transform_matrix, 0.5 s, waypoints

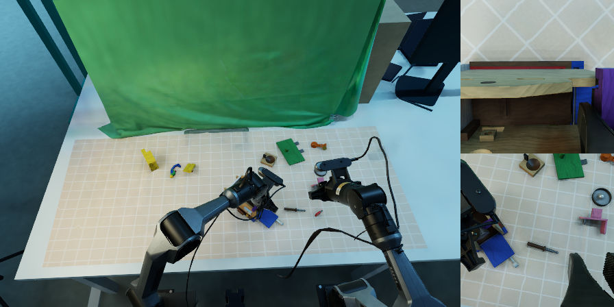R 272 -238 267, 56 11 -82, 20 -98 1, 23. L 310 -69 85, 19 -17 -97, -68 -74 0, 9. Camera -112 33 1027, 56 0 -83, -2 -100 -2
right matrix: 0.804 0.201 0.560 0.272 0.169 -0.980 0.109 -0.238 0.571 0.007 -0.821 0.267; gripper: 0.023
left matrix: 0.710 -0.677 0.194 0.310 -0.655 -0.736 -0.173 -0.069 0.260 -0.004 -0.966 0.085; gripper: 0.009

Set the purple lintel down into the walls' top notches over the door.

left matrix: 0.710 -0.676 0.195 0.310 -0.654 -0.736 -0.172 -0.069 0.260 -0.005 -0.966 0.079; gripper: 0.000
